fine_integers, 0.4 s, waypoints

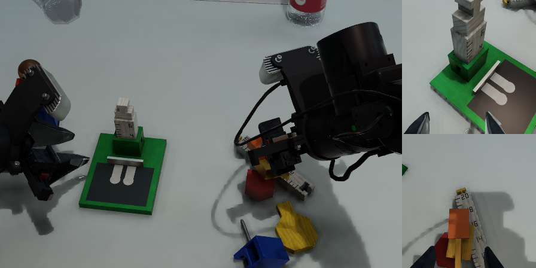R 404 -99 81, 45 39 -80, 51 -85 -13, 40. L 397 172 54, 49 -65 -58, -80 -60 0, 44. Camera -31 -29 623, 63 5 -77, 7 -100 0
40373,-9881,8102,-26533,-6716,-8170,4022,39691,17154,5376,22209,-11082,11365,4410

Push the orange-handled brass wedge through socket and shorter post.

42219,-8049,4821,-26504,-6705,-8212,4130,39685,17169,5371,22204,-11090,11358,4524
